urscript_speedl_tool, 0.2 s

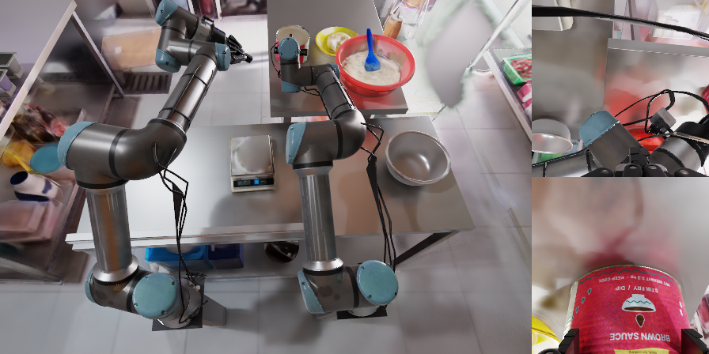R 99 890 1131, 9 64 76, -99 -1 13, 88. L -75 714 875, 76 64 12, -14 -1 99, 1. Camera 1056, -2 88 48, 100 2 0

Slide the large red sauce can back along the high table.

speedl(in_tool([-0.006, 0.001, 0.007, 0.00, 0.00, 0.00]), a=5) # right
rq_move(0) # right
speedl(in_tool([0.001, -0.002, -0.004, 0.00, 0.00, 0.00]), a=5) # left
rq_move(254) # left
